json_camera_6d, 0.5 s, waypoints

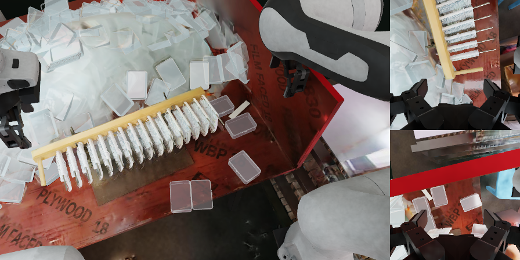R 202 -119 767, 0 53 85, 22 83 -51, 85. L -362 -7 704, -1 52 86, 20 84 -50, 85. Camera 900, 0 -52 -86
{"right": {"position": [0.202, -0.119, 0.767], "rotation": [0.975, -0.189, 0.120, 0.224, 0.829, -0.512], "gripper": 0.085}, "left": {"position": [-0.362, -0.007, 0.704], "rotation": [0.980, -0.164, 0.111, 0.198, 0.841, -0.503], "gripper": 0.085}}

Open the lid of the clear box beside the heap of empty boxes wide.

{"right": {"position": [0.203, -0.137, 0.728], "rotation": [0.975, -0.189, 0.120, 0.224, 0.829, -0.512], "gripper": 0.085}, "left": {"position": [-0.320, -0.001, 0.711], "rotation": [0.980, -0.164, 0.111, 0.198, 0.841, -0.503], "gripper": 0.085}}
